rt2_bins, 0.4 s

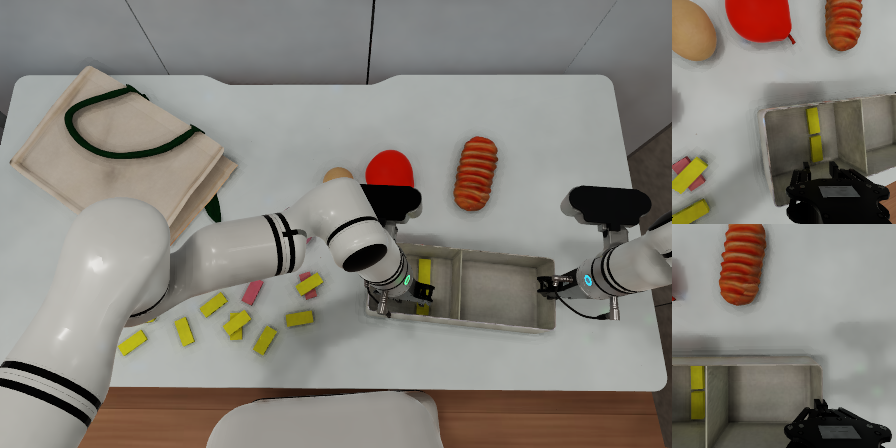R 267 -343 64, 0 0 -100, -12 -99 0, 2. L 262 -115 68, -8 -30 -95, -21 -93 31, 32. Camera 149 -6 841, 30 1 -96, -1 -100 -1

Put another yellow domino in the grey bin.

0 128 128 128 128 128 128 255 136 177 160 141 121 90 125
